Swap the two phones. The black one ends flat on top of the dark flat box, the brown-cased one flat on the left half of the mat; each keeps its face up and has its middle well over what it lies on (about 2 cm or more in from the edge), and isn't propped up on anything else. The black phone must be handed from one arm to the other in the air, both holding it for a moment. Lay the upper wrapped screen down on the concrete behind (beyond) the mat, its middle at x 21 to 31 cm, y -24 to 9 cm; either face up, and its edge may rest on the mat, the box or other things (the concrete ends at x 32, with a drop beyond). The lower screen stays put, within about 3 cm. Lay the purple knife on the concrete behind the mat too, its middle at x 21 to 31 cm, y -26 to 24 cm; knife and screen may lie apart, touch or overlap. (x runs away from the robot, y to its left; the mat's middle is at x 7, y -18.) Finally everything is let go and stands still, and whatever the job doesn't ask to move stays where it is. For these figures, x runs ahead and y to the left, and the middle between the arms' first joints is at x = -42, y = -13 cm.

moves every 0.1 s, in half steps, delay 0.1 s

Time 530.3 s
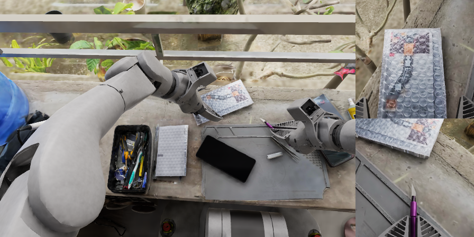C568 R557709318469588537577501564006e624626219 L513707339549586517534499406106e468577258

R499456518500508500494 L492458495e471454494
R498486506 L494482500e480480498
L492500499
L494504496
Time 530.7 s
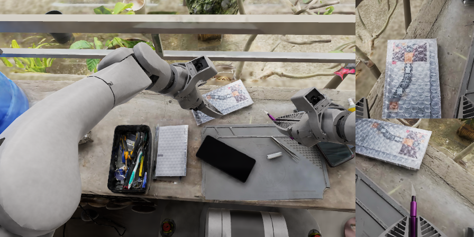C568 R558702320470588538579501561006e623624221 L513700339549586517534500406106e464570257

R500496502 L496504496
L498504496
L498504498
hold
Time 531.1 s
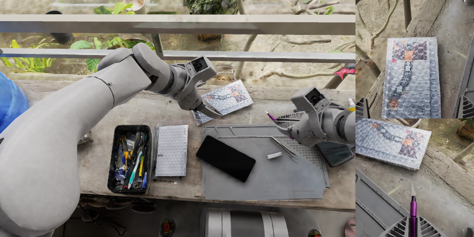C568 R558702320470588538579501561006e623624221 L512700339549586517534499406106e464570257

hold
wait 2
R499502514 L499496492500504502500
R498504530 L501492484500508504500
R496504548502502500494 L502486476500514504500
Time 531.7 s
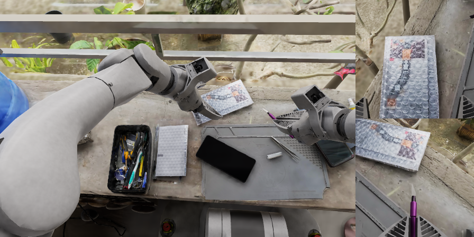C568 R558702321470588537580501561006e622624222 L512701338548586517534499406106e464570257

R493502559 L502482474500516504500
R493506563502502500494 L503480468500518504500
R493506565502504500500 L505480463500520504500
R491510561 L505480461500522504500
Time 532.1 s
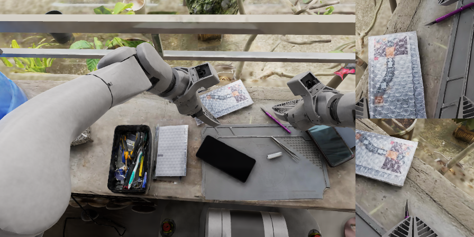C568 R558704332471588538581501559000e616622228 L512698331546588511522500403106e463565256

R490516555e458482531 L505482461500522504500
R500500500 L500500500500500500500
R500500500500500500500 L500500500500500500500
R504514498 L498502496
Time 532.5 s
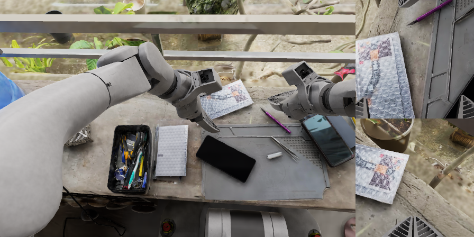C568 R556705339471587539581501558000e611620232 L512697327545589507514501401106e463562255

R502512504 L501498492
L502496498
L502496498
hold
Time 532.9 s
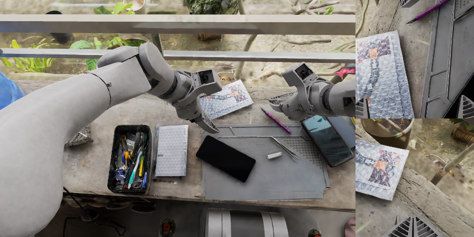C568 R557707338471588538581502558000e611620232 L512697326545589507513501401106e463562255

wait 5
R503500484500496500514 L501500490500506502500
R507498467500492500509 L502498478500510502500
R512502451500488500519 L503496468500516504500
R516506445500488500511 L503494466500518504500
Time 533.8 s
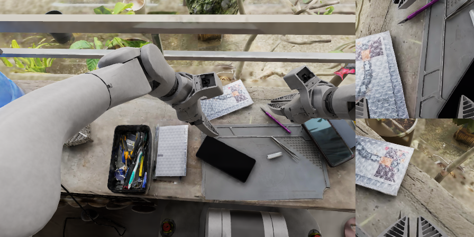C568 R557706335470588537579501562011e614620230 L512697323544590504508501400106e463560255

R515514457502490500511 L505492459500522506500
R512520471500494500506 L504490456500524506500
R505522484 L506490455500524506500e491480493
R502520494 L506490455500522506500e489482493
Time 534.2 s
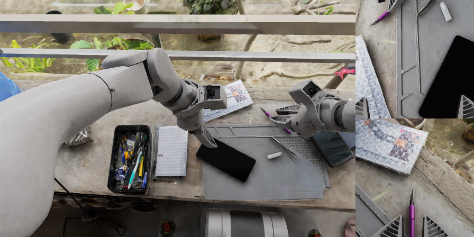C568 R559708327467587536575501566023e621621225 L512696314540592498492501400106e463557254

R500518498 L502492456498520504500
R500514498 L501492462498520504500
R498508498 L504494476500514504500
R498506498 L504496478500510504500
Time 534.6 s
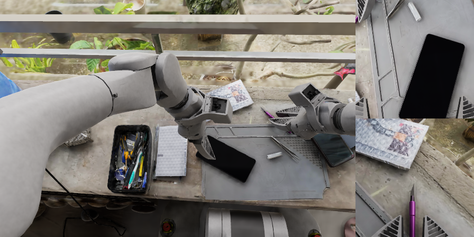C568 R559711327467587536575501566023e621622224 L513695306536593491478500403106e462553253

R498504500 L502496480500510502500
R498504498 L501496484500510502500
R498504498 L501496486500508502500
R498504500 L501498490
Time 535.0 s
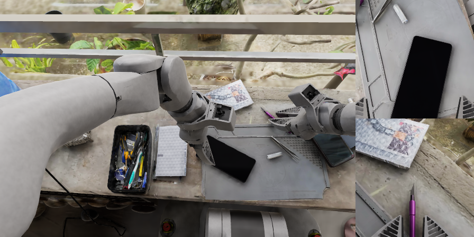C568 R559712327467587536575501566023e621622224 L513694302533594489471499404106e463552252

L501498492500504502500
L501500492500506502500
R498502500 L501498490500506502500e490498499
R498504500 L501498490500506500500e488498499
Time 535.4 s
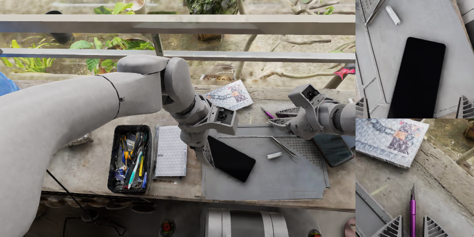C568 R559712327467588536575501566023e621622224 L513694300532594488467499406106e464551252

L499500492
R498504500502500500495 L497504492
R498504500502500500495 L500502498
R502502498500500500494
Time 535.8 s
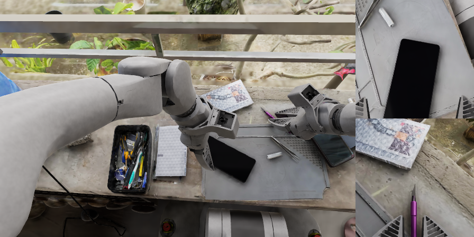C568 R559711327467587536575501567020e621622224 L513694298531594487465498406106e463550252

R504502498500500500494
R504500498500500500494
R504500500500500500495
R502500500500500500495
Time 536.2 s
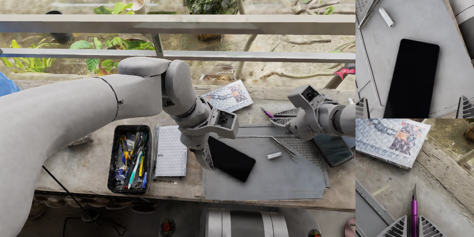C568 R559712327467587536575501567011e622622224 L513694298531594487465498406106e463550252

R502500500500500498495
R504500500500500498495
R502500500500500500495
R502500500500500500495
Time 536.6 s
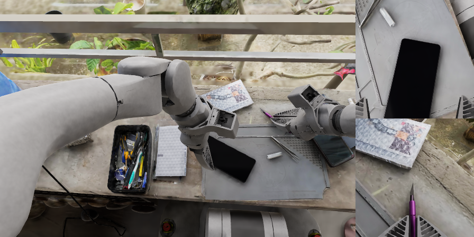C568 R559712327467587536575501567006e622622224 L513694298531594487465499406106e462550252

R502500500500500500507
hold
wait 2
R498494506
R499486512
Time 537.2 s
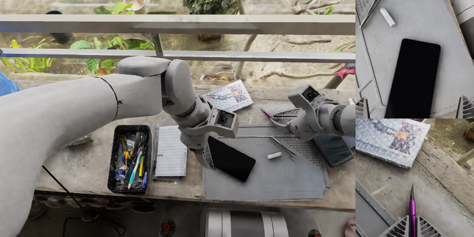C568 R559712327467587536575501567006e621622224 L513693298532594487465499406106e462550252

R495484535500504500500
R490490553500506500500
R485496557500506500500
R481500558500508500500
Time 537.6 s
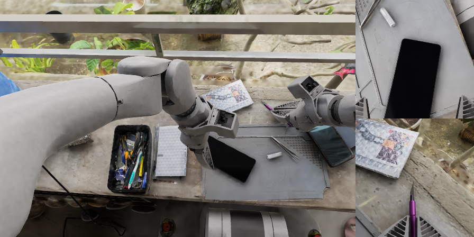C568 R560711333469588537577501564006e617621228 L513693298532594487465499406106e462550252

R483502539
R483504519
R491502507500498502523
R492498505500498502523
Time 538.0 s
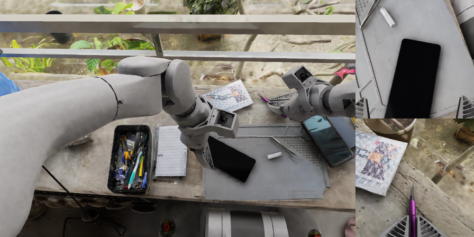C568 R558712339470588537578501562010e610620232 L513693298532594487465499406106e462550252

R496496504502500502514
R494496502
R496498502
R496498502
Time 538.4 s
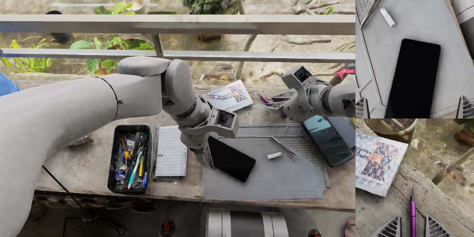C568 R558712340470588538578500563027e610620232 L513694298532594487465499406106e462550252

R494498500
R496478498
R502460494502502502500
R521448486506506504509
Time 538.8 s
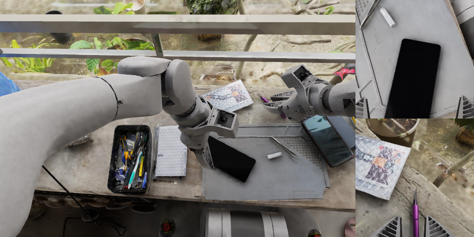C568 R556710340469587538578501563027e610620232 L513694298532594487465499406106e462550252

R532450475508510505509
R547468458508512505515
R552478450511514507511
R556488445511514507515e565534413
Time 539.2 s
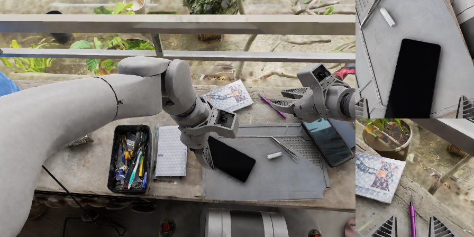C568 R561697336467582547582501557041e622622223 L513694298532594487465499406106e462550252

R556494443508512505511e557526415
R551510436502510502515
R553510440500510500511
R556506443502510500515
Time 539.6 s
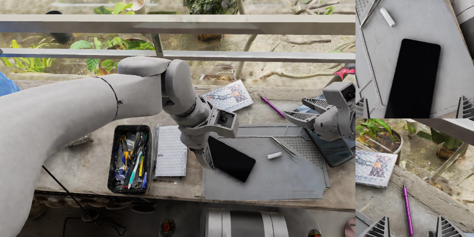C568 R569694328467578554586501551057e633625210 L513694298532594487465499406106e462550252

R556504443502508500511
R556506443500508500515
R556504445500510500511
R556504445502510500515
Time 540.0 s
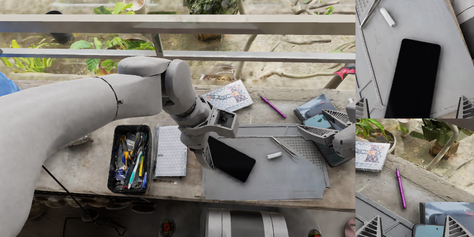C568 R580693317470576557589501545078e643622196 L513694298532594487465499406106e462550252

R554504448502508500511
R539506463500506498506e516488455
R532506469500504498511e509494463
R523520460496504500510
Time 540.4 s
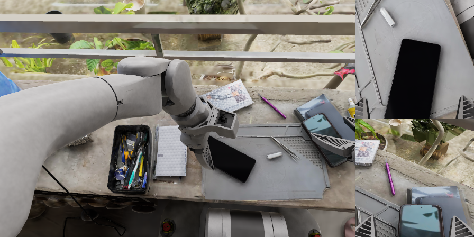C568 R588691310473575561591501541092e648616185 L513694298532594487465499406106e462550252

R525516464498504500506
R524504476
R517504483
R511502487500502500506e501502484
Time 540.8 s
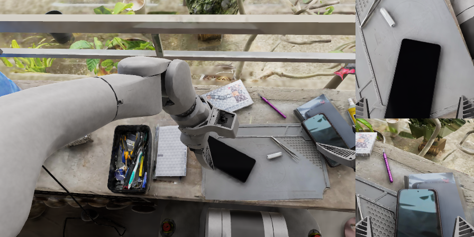C568 R592693304474575561592501539099e651613179 L513694298532594487465499406106e462550252

R509500487500502500506e499506484
R508520471
R508516477
R509504487500502500500
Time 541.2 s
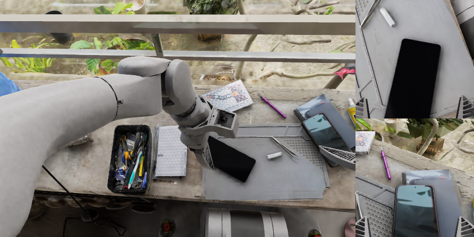C568 R594692303474575561593501538104e651612176 L513694298532594487465499406106e462550252

R507500489e497508484
R509502489e495516484
R504526478
R503520484
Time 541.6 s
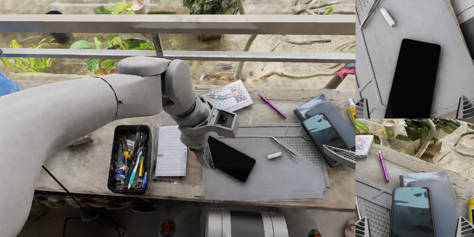C568 R595691302474574562593501537104e651612174 L513693298532594487465499406106e462550252

R504504498
hold
hold
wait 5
R495510512498500498500 L500516502500510502495
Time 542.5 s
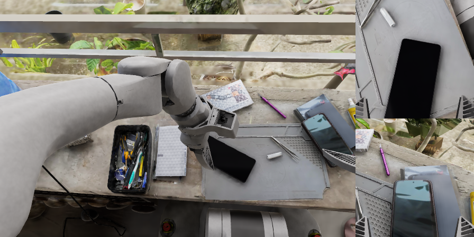C568 R595693301475575561593501537104e650614174 L513693298532594487465499406106e463551252

R490522525494498496500 L498532504500518502495
R481528540494498498500e456582554 L500550502500526500492
R478526550494496498500e451574560 L500560502500528500500
R476536532494496500500 L502558500498522500500
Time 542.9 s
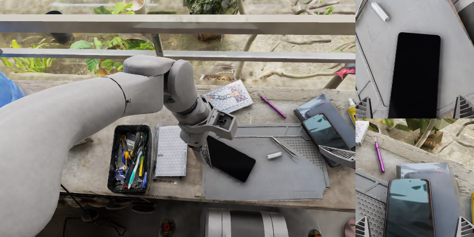C568 R595699305476578558592500538104e646623180 L513700300529594485454500411099e465557254

R482526528 L504550496498514500500
R491524513 L502538494498506500500
R493520507 L502526494
R494514502 L502516496
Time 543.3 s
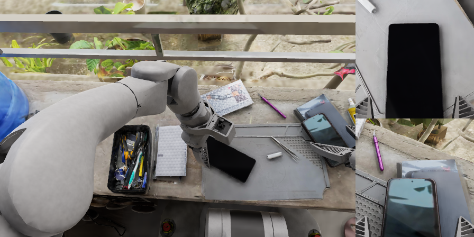C568 R593704309476579556592500539104e641630185 L513708301528594482447499415097e469567257

R494510500 L502512496
R496508500 L502508498
R496508498 L502506500
R496508498 L502504500e492506501
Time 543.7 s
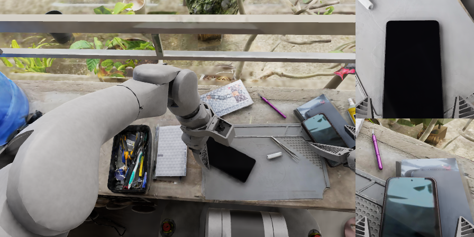C568 R593706309476579556592500539104e641630185 L513711300528594481447498415097e469569257

R496508496 L502504498e492506501
R496506496498500500460 L494506496500500500466
R496504498498500500460 L494504496500502500466
R496504498498500500477 L498502496500502500483
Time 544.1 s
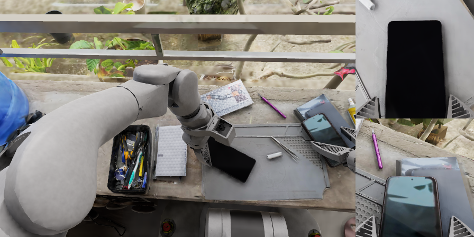C568 R593707309476579556592500539086e640630185 L514711301528594482447499415080e468569257

R498502498500500500491 L498502496500500502491
R498502498500500500491 L498502496500500502491
R498502498500500500491 L498502496498500500491
R498502498 L500502498
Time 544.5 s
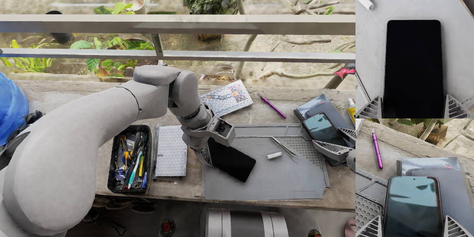C568 R592707309476579556592500539073e640631185 L513711301528594482447499415073e468569257

R498502498 L500502498
R498488498 L500486498
R498474498 L500472498
R496472500 L498458500500496500490
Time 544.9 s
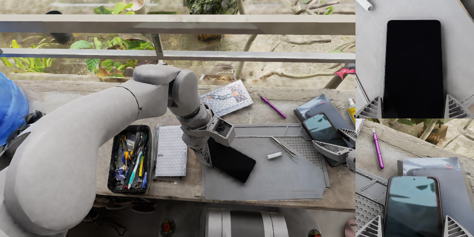C568 R592706309476580556592501539073e640630185 L513710300528594481446499416073e468568257

R494476504 L496454502502490500490
R492482503 L494458504502490500490
R490482505 L496464506500492500490
R492484505 L498472506500492500490
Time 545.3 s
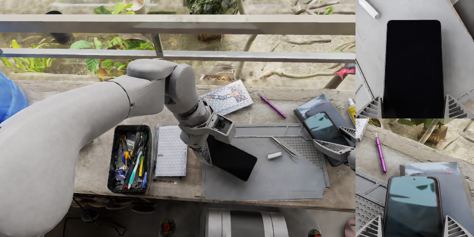C568 R591703309476580555592500539073e641630186 L513703300529594482450499413073e465562256

R492486505 L498478502
R494488502 L498480502
R494488502 L498482502500496500490
R494490504 L498484500
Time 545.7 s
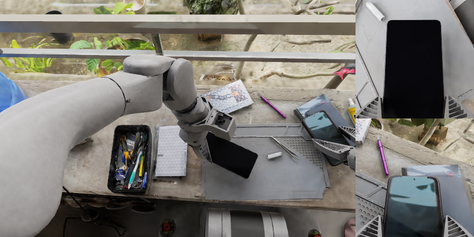C568 R591701309476580555592500539073e641630187 L512699300529594483453499412073e464558255

R494490504 L498486500500494500490
R494490502 L498486502
R496490502 L498488502
R498492502 L500492502
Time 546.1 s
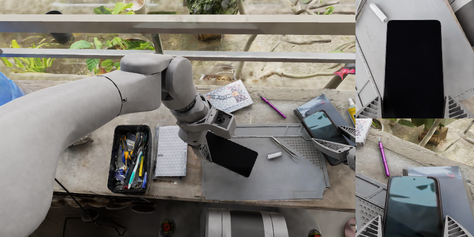C568 R590701309476580555592500539073e640630187 L512697300529594484455499411073e463556254

R498494502 L500496500
R498494502
R498494502
R498496502
hold
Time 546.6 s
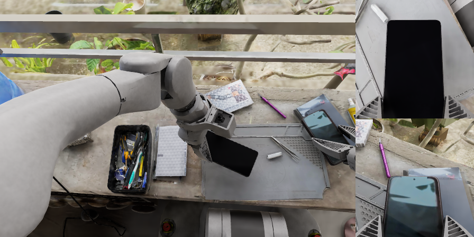C568 R590700309476580556592500539073e640630187 L512696300529594484455499411073e463556254

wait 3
R484500495500496500490 L488494499500496500490
R467500491500490500490 L474486500500492500490
R449504484500484500490 L460482503500486500490
R440504483500482500490 L452482504502484500490
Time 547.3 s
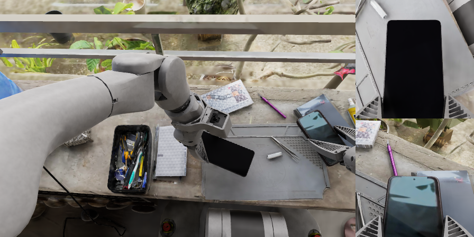C568 R587699308474579555591501542073e640630188 L509695300529594484457498410073e461554253

R434504481500482500490 L446486502502484500490
R434502483500480500490 L444488502502484498490
R432502481500480500490 L444492502502482498490e442492481
R434500483500480500490 L446492502500484500490e440496481
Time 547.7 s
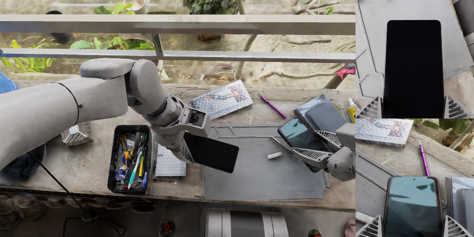C568 R573700304466580550584501555073e638631190 L497693299531594488469498405073e452550250

R432502481500480500490 L456494504500488500490
R434502483502482500490 L464496503502490500490
R432500483502482500490 L480498502
R432502481500480500490 L492498505
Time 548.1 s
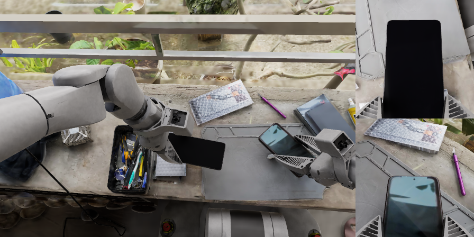C568 R559701300460579546576501565073e636632194 L489692299532594491477498403073e444550247

R432500483500480500490 L498500504
R433500485500480500490
R432500483502480500490 Le490508499
R435500485502480500490 Le488508499
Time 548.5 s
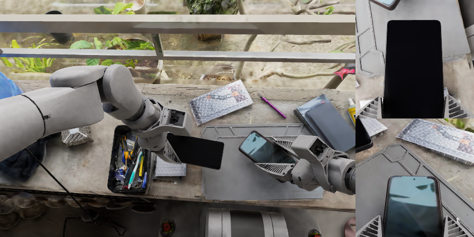C568 R546702296454580539566502575073e633634198 L489692300532594492478499403073e443549246

R434502483500480500490
R433502485500480500490
R439510487502482500490
R443514489502484500490
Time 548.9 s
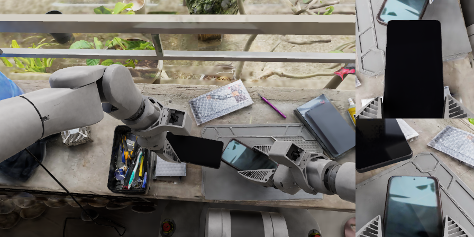C568 R533703292449580533556502583073e629635203 L488692300532594492478499402073e442550246

R455518492500488500490
R468520497500492502490
R484522499
R494524498
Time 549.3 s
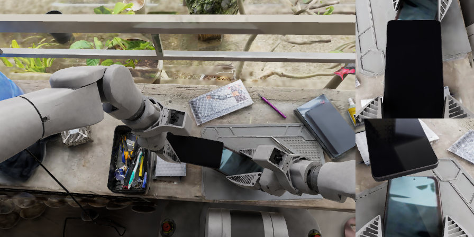C568 R525706291447579529550502587073e625636206 L489692300532594492478499403073e442550246

R498520498
R500516496
R500510496500498500530
R500508496500498498530
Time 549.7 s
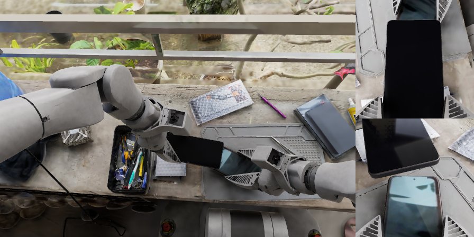C568 R525709291446579529549502587076e625637206 L489692300532594492478499403073e442550246

R502506498500500498522
R502506498500500498505
R502506496
R502506496
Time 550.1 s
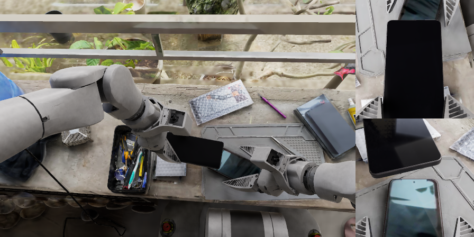C568 R525709291446579529549501587102e625637206 L489692300532594492478499403073e442550246

R502506498
R502504498
R500484498
R498464500500496500500
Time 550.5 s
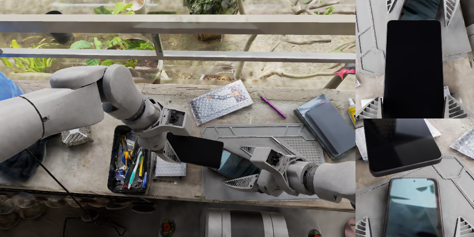C568 R525709290447580529549501587102e625636206 L489692300532594492478499403073e442550246

R494440506500488500500
R495434510500484500500
R499452514502488500500
R501462516504488500507
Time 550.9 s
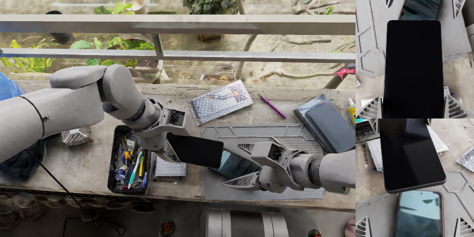C568 R523701290445580524542502591102e626633210 L489692300532594492478499403073e442550246

R497464512502484500507
R495460516502486500500
R495464518502488500500
R495476510502492500500
